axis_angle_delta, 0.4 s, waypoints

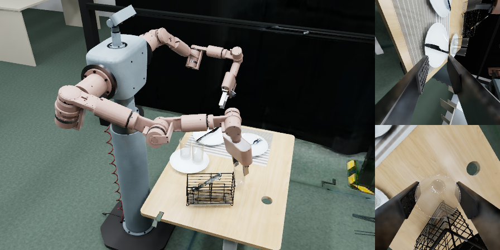R 627 -103 120, 15 20 -97, 79 -62 0, 61. L 402 403 118, -6 -83 -55, -5 -55 83, 30. Camera 784 -1241 1123, -28 78 -56, 94 34 0

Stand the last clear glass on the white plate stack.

right position: 0.3 1.0 5.3; rotation: 0.39 -0.92 0.06 5.4; gripper: 2.0
left position: 0.0 0.0 0.0; gripper: 3.0
